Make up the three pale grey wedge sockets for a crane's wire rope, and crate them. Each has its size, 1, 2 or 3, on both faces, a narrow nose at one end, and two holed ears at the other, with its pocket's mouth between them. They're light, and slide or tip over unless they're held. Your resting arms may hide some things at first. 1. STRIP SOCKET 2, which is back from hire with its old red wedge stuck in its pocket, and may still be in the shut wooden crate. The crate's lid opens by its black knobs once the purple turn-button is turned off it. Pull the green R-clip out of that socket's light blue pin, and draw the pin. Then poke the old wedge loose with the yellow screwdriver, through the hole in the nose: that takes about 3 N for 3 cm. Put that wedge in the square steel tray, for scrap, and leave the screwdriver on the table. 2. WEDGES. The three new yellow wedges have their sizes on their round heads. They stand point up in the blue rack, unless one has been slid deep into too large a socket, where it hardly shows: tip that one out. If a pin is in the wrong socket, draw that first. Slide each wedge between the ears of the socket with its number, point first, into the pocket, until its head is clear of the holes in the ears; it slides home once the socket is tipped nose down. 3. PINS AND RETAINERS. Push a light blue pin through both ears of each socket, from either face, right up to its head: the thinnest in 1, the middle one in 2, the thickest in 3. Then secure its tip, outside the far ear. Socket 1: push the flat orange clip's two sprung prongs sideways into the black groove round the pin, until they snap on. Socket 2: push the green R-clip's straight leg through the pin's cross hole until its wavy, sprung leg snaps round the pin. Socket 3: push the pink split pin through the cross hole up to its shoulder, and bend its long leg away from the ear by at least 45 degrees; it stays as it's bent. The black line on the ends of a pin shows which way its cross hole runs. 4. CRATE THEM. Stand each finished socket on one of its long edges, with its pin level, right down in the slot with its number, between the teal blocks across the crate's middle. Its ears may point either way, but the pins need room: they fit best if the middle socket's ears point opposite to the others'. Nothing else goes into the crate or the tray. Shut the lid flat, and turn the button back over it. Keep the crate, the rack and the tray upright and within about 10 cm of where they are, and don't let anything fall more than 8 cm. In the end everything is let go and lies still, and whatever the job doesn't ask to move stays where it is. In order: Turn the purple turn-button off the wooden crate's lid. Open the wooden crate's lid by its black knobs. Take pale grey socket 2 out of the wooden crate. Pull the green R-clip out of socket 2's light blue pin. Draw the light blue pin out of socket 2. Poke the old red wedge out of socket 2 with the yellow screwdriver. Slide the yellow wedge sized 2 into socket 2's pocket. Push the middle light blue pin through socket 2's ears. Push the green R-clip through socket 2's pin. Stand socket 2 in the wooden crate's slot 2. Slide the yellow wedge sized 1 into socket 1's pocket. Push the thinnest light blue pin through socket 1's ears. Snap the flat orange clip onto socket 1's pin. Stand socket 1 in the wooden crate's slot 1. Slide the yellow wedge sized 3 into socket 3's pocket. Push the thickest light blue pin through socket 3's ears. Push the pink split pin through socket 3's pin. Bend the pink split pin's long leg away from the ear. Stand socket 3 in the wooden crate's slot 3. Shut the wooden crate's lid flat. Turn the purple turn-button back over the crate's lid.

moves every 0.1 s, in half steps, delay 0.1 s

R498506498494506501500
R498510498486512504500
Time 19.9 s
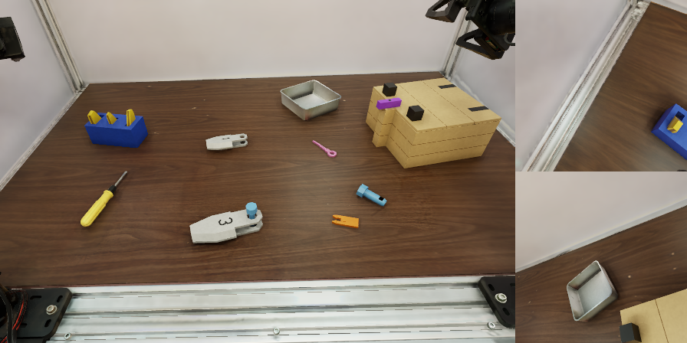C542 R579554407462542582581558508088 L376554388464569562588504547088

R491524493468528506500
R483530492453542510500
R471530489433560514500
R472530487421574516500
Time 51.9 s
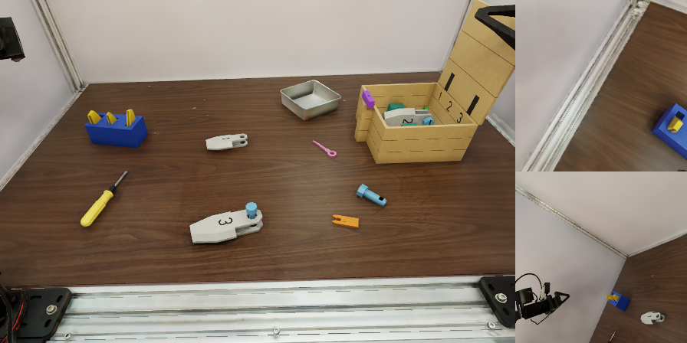C542 R571533378422500562537581546051 L376554388464570562588504547088

R450534550528486428500
R463550561525490424494
R472562566522490419494
R485582572518490413488
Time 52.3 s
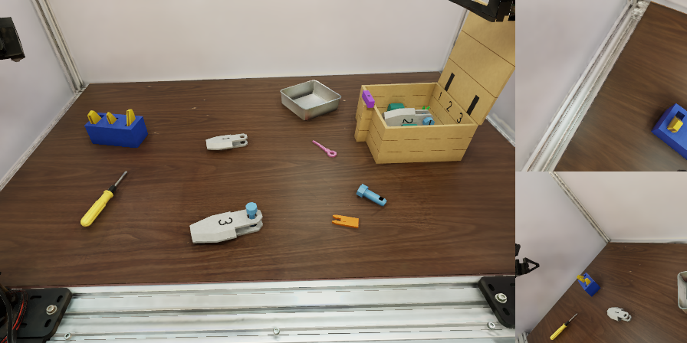C542 R562531387418515556554555564047 L376554388464570562588504547088

R495596573513488410490
R508614569509482406493
R518626562505478405500
R526632549499474407500
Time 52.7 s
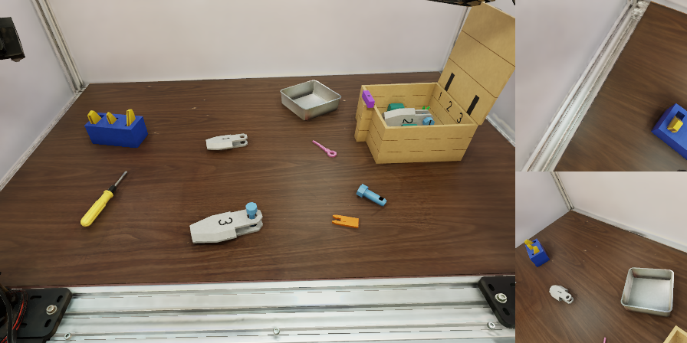C542 R560539402426539555565524572036 L376554388464570562588504547088

R530632535493470412500
R534626516488466419500
R537618506485462423500
R541616491481458428500
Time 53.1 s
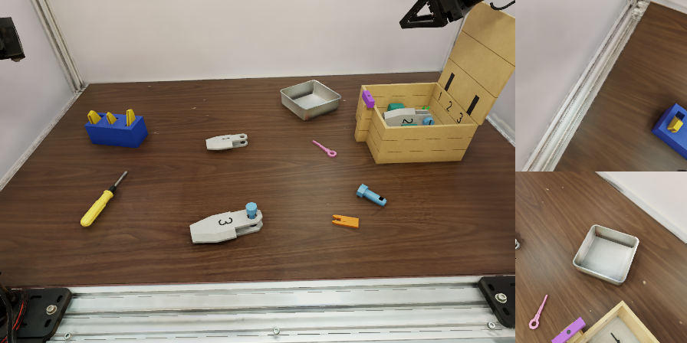C542 R564555413440564548561497580036 L376554388464570562588504547088

R544614483478456432500
R547612470474450435500
R550608464470448437500
R553602455467442442500
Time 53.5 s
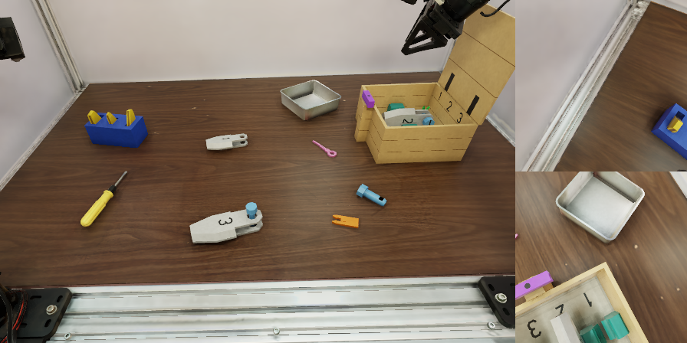C542 R570569417454582535542485590036 L376554388464570562588504547088

R554596447463440444500
R551584441462444452500
R549572440463448460500
R539552439466460470500
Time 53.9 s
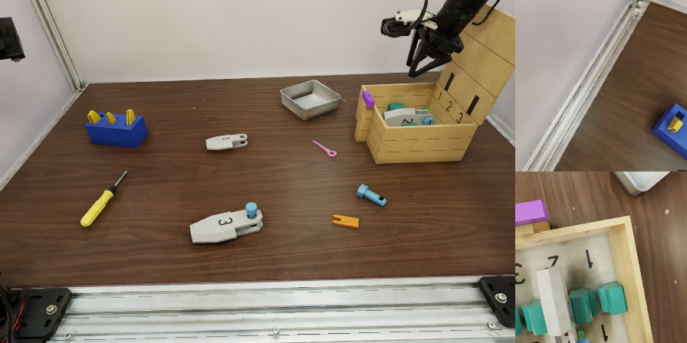C542 R576581417469593518515486598036 L376554388464570562588504547088

R531536442469470478500
R522520445474480485500
R516512450476488489500
R512510452479494492500
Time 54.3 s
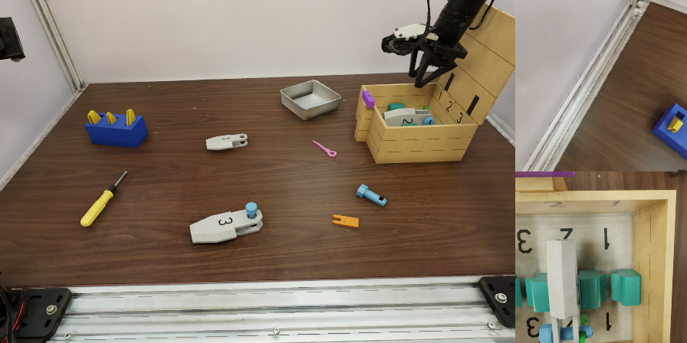C542 R579585416476597509500490600036 L376554388464570562588504547088

R509512455479496494500
R509512457479498494500
R507512457479498494500
R507512459481498496500
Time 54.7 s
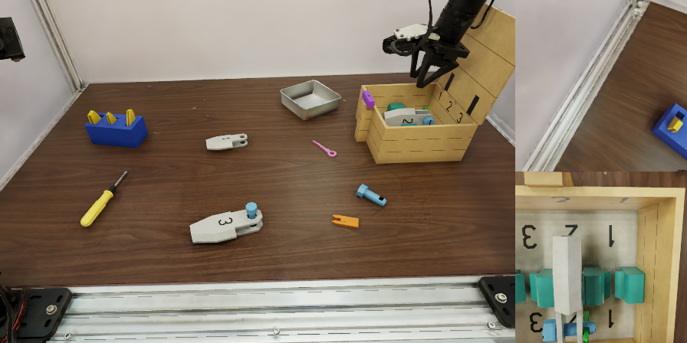C542 R580585415477597508499492600036 L376554388464570562588504547088

R506510467483498496500
R505508475488500497500
R502508482492500499500
R501504490
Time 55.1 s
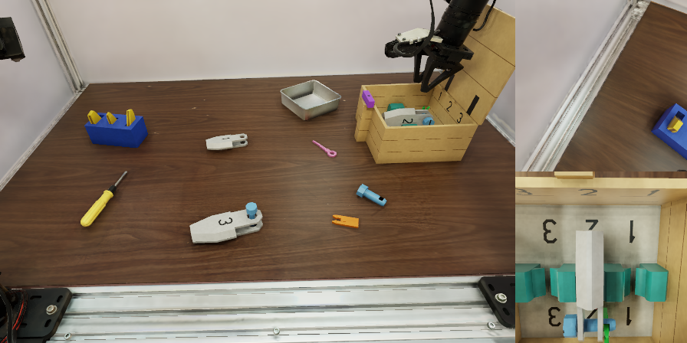C542 R581586411479598501498498600036 L376554388464570562588504547088

R500504496
R500504496
hold
hold
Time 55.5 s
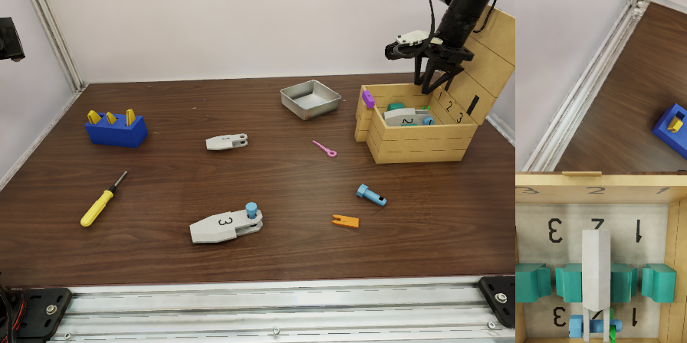C542 R581587410479598500498500600036 L376554388464570562588504547088

R498496502
R498494504
R499494506
R499494506
R499492506
R500500504
R504506503
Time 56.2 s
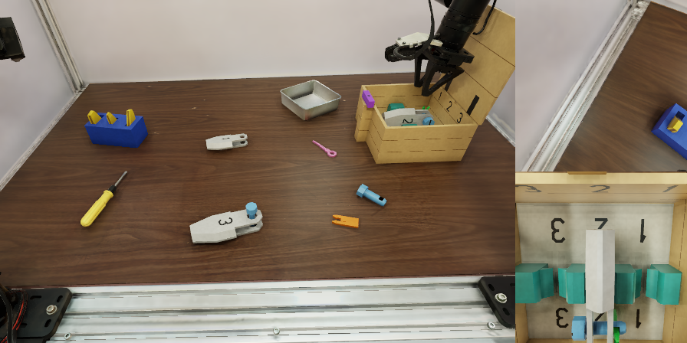C542 R581587410479598499498501600036 L376554388464570562588504547088

R506522499500502504500
R510532499
R508538501
R504536503505500505500
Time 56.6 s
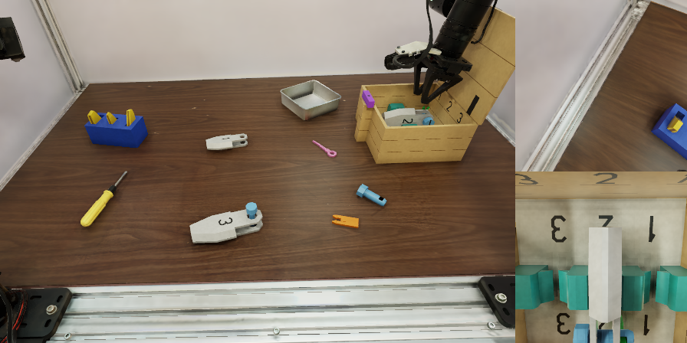C542 R582593408479598497499503600036 L376554388464570562588504547088

R497532508507500505500
R489528511509500505500
R488526514509500505500
R485526512509500505500
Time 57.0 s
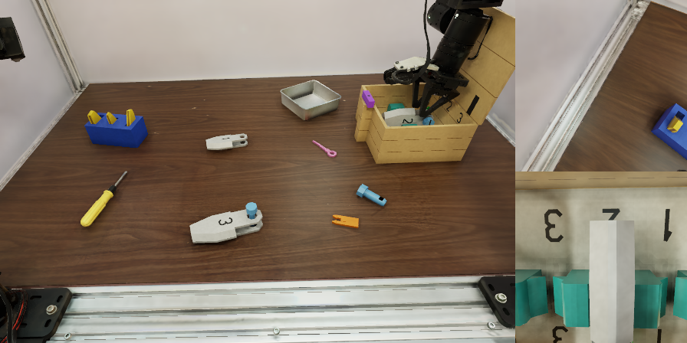C542 R582600408478598496499504600036 L376554388464570562588504547088

R487520512507500505500
R489516509506500503500
R489506509504500503500
R489504505
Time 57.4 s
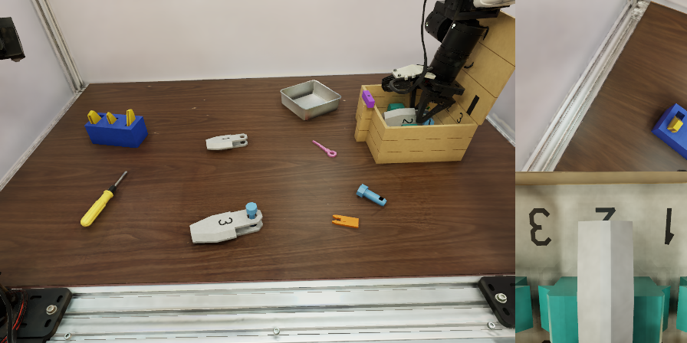C542 R582604409478597498499501600036 L376554388464570562588504547088

R490498503
R490498501
R490498499
R490498499
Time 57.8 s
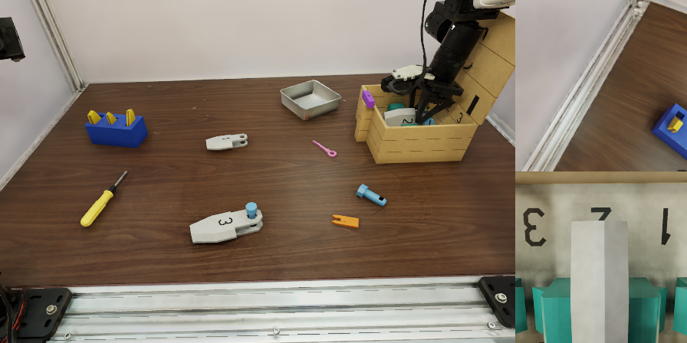C542 R582604409478597499499501600036 L376554388464570562588504547088

R490500499
R492500499
R494500499
hold
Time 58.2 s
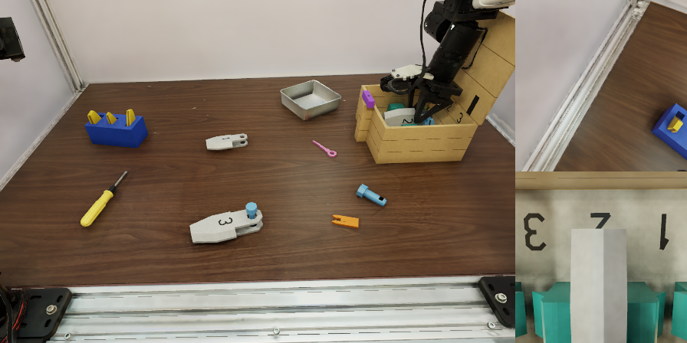C542 R581604409477597499498500600036 L376554388464570562588504547088

hold
hold
R502500500500502500464
R504500502500502500464
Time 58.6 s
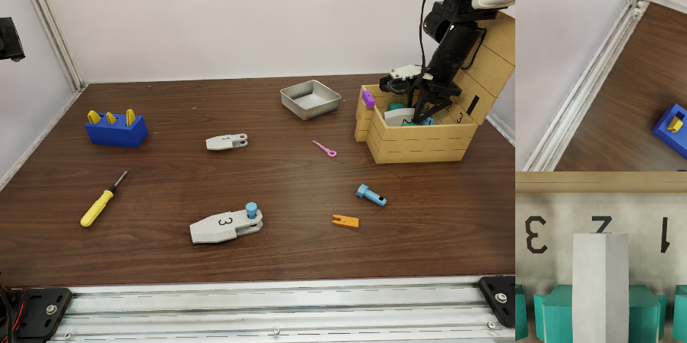C542 R581604409476597499498501600029 L376554388464570562588504547088

R504500502500502500478
R504498502500502500477
R502498502502502500477
hold
R502500502
R504500502
hold
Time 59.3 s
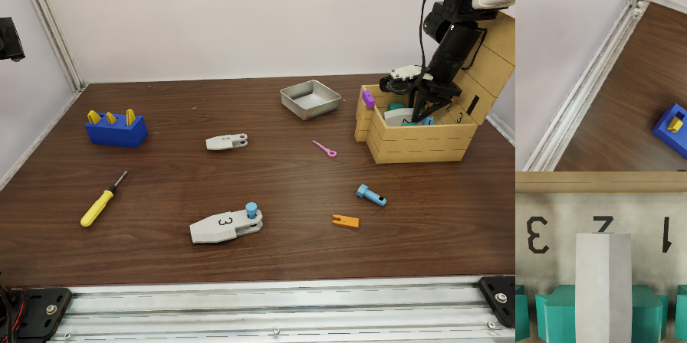C542 R581604409476597499499501600023 L376554388464570562588504547088

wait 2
R502494500 L508502499502504502500
R502490500 L516504498504510503500
R500478500 L542508499513526510500
R500466502 L564508498524540517500
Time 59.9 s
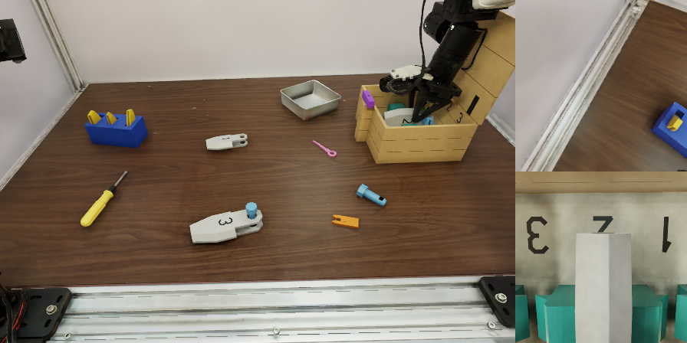C542 R581604409476597499499500600023 L377556388465569563589505545088

R498444504504500500490 L597510498535560526500
R498424504508500499490 L617506500546574531500
R497400504514498500490 L637508500553586536500
R497382504520498500490 L651506500559592537500
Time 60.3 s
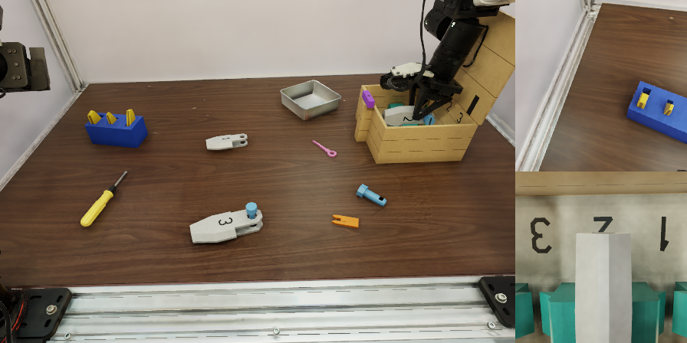C542 R581602409476597499500501600023 L392562384478559578598511519088

R493370493522498501490 L659502501563596539500
R490366481522500501490 L665498498565600538500
R479380444512506501490 L663494496567598538474
R467396413500512502490 L662488490569598536474
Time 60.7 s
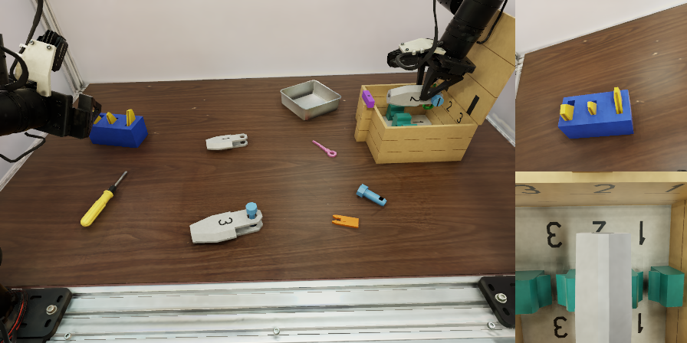C542 R580587407476597507501493600023 L415571382511540591593528477084

R447420381488518503490 L660484487570596532483
R435444361476522505490 L657484481568594532500
R417468365468526506490 L654488475568594530500
R402482375466530506490 L653482469570594526500
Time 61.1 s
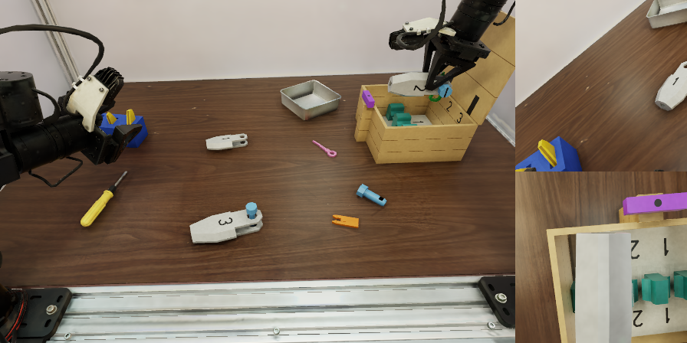C542 R573576391475597506508496600023 L437579380546528584569549446063

R384498391465534508490 L649480466569594524500
R371508401465536510490 L647480462569594522500
R362512412465538510490 L643476463569594518500
R360514422467540512490 L641472469566592516500
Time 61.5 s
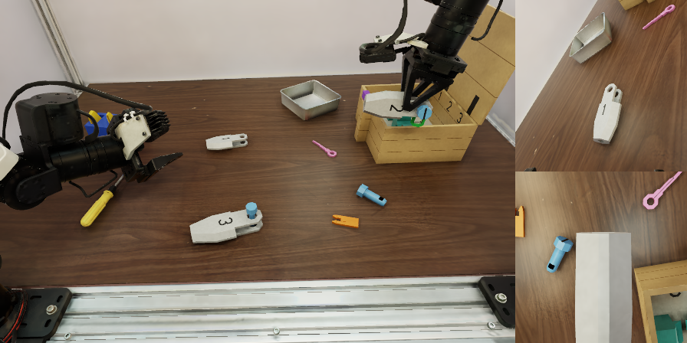C542 R555577373474596493519513597023 L457588376574526562532567434063

R356520441471538512490 L635478468562588515500
R352534459471538514490 L628492462556586517500
R359548481473532511490 L613502464548576516500
R367558496475528509490 L597514466539568520500
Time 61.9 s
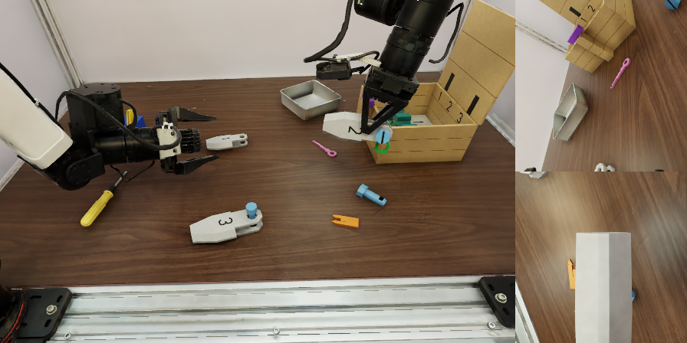C542 R536580362470594483532527591023 L477587373592520534502585447063

R380552510479524509490 L571520467528554517500
R388536520485520512490 L551522470518542516500
R393520529492516515490 L527522473509530511500
R397514531496512517490 L513518478503520508500
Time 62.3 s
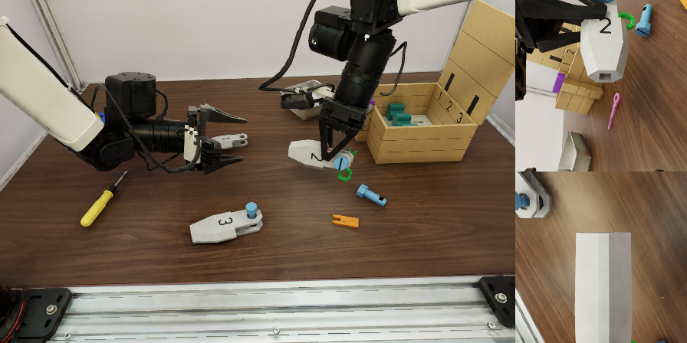C542 R522591360470592475543537582023 L488588371596523516485591462063

R411512527498508516490 L508512483500514504500
R422510523498506514490 L507506487500512502500
R440502519497504512490 L507504489500510500500
R450492516499500512490 L507502491498510500500
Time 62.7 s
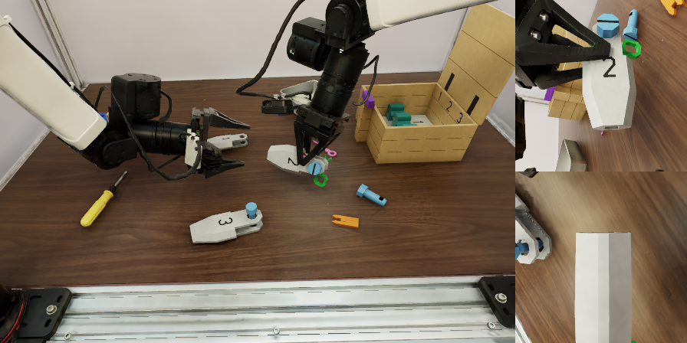C542 R513596363466591474547540579023 L489590370596525513481591464063

R459486513501498512490 L507502493498508500500
R465484510503496512490 L505500495
R467486508503496512490 L502500496
R467486508503496512490
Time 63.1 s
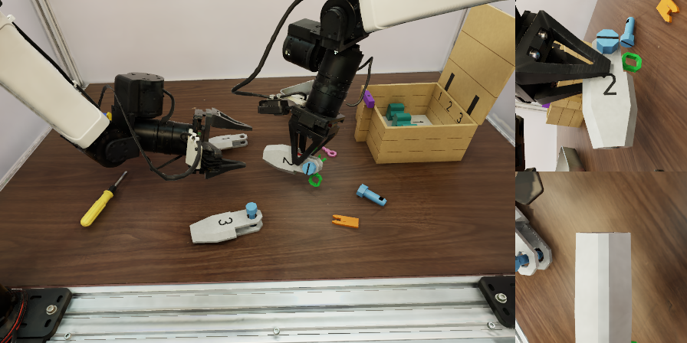C542 R511596364466590474548541577023 L490590369596525509480591464063

R469486508503496512490
R471488508503496510490
R481492506501496508490
R490498503
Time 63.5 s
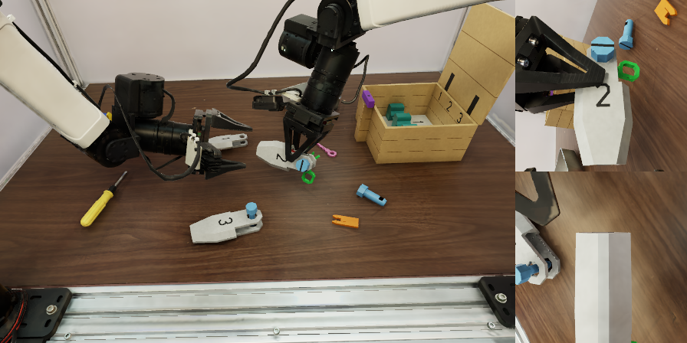C542 R508595365462589475546542578023 L490590369596525508479591464063

hold
hold
hold
hold
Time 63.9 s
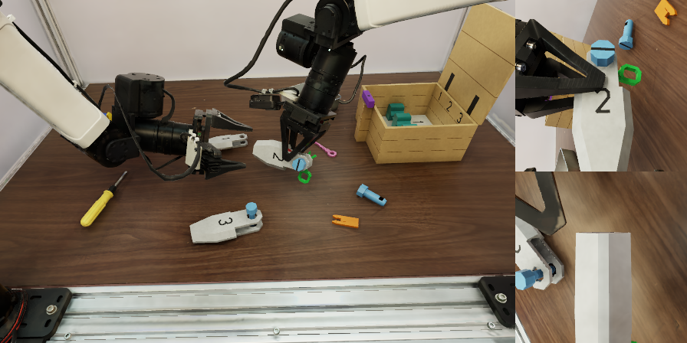C542 R507595365461588474545543578023 L490590369596525508479591464063

hold
hold
hold
hold
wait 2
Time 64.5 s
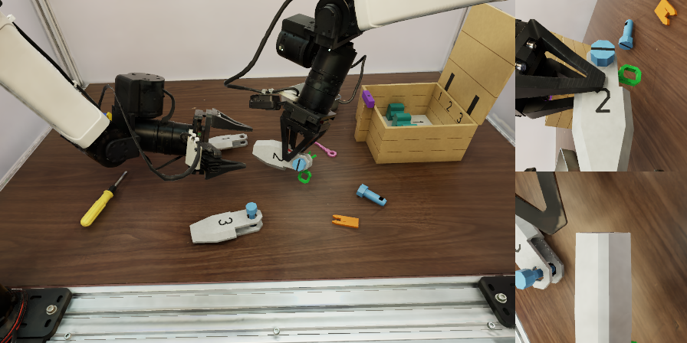C542 R507595365461588474544543579023 L490590369596525508479591464063

L508502501
L518504502
L537510504500498498500
L554510512
L563502519501494494500
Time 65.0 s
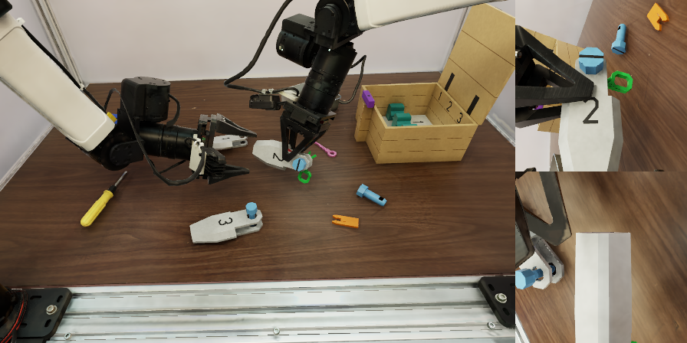C542 R507595365461588474544543579023 L492593367596527506477590463063

L563494523503494492500
L549486524505492489500
L537484522503492492500
L522486517501492494500
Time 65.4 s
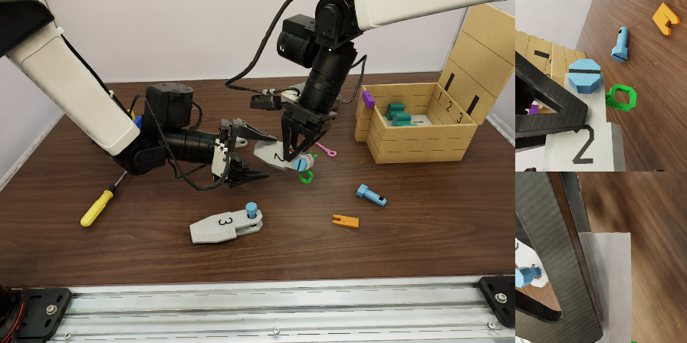C542 R508595365462589474545542579023 L501595367596526506478590463063

L514482516501494494500
L510482517503494494500
L508484517503496494500
L508482515503496494500
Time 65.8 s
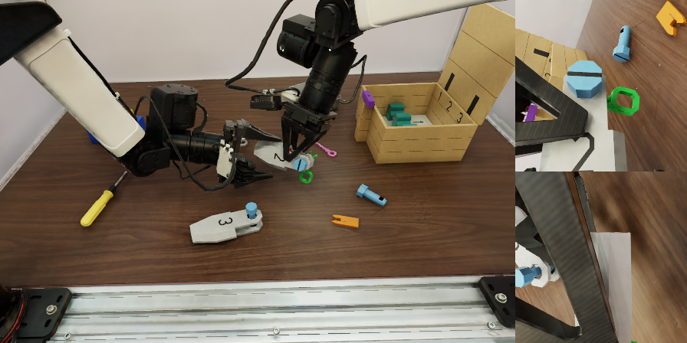C542 R507595365462589474545543579023 L502596368596526507478590463063

L508482515503496494500
L506482513503496496500
L503488508
L500494504
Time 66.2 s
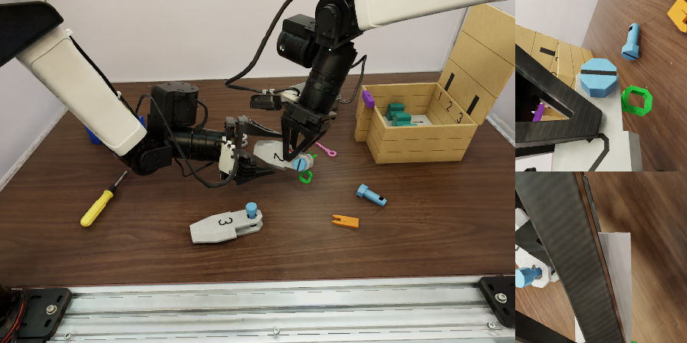C542 R507595365462589474545543579023 L503594369597524509481591464063

hold
hold
L500498500500500500460
L500498500500500500460
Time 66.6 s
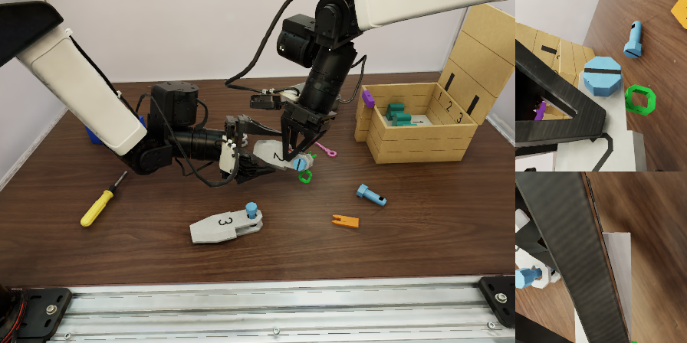C542 R507595365461589474545543579023 L503594369597524509481591463056

L500494502502500498460
L500492502502500498460
L500492502502500498460
L500492502
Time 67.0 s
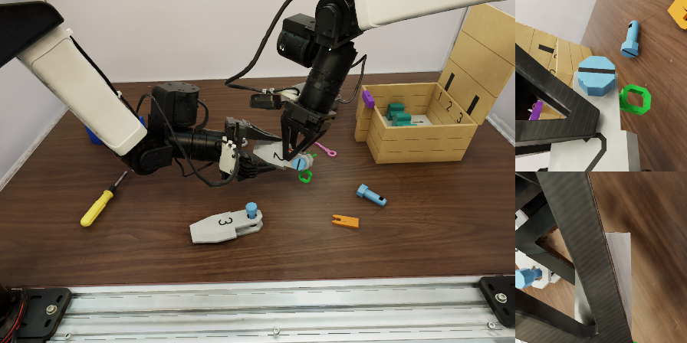C542 R507595365461589474545543579023 L503594369596525509480591463049

L500492502
L500494500
L500492500
L502494500
L500494500
L500494500
L500494500
L502494500
L500494500
R502502498500500498514 L500494500
R502500500500500500509 L500494500
R502500498500500500508 L502494500
R502502500
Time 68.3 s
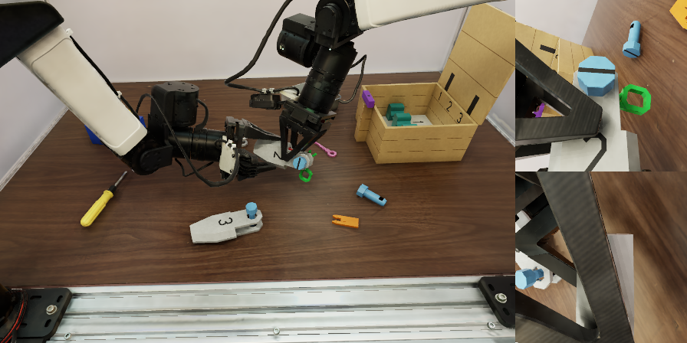C542 R507594365461588474544543579033 L503594370597524509481591463049

R504502500
R506504499
R506504499
R508498503 L498502500
R511492507502502496500 L496504502
R521474510 L498504502
R532456512499502494500
R533434522504504498500 L496506498496500500490
R532420530508506501500 L492508499494500503490
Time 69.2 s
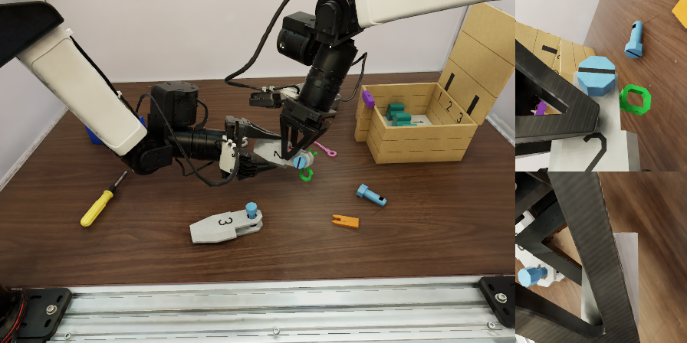C542 R507592365461588473544544578032 L503594370597524509481591463049

R519432538518516502508 L469524494477498507490
R505446540527526505508 L446542488459496513490
R479472539539542507506 L408562487430486521490
R457496541548556510500 L382572488408478525490
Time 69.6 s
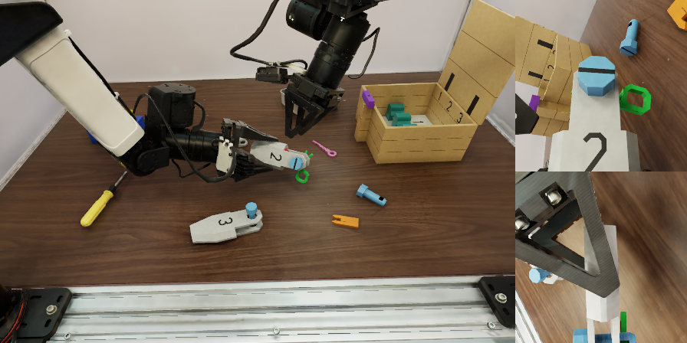C542 R509584369457589482548539578039 L500596370596527510480587455049

R435516542558570513500 L375560501398464524490
R416520556567580518500 L381550512392452521490
R414514569571584522500 L402532524399444518490
R419504578572586526500 L417522532407438515490
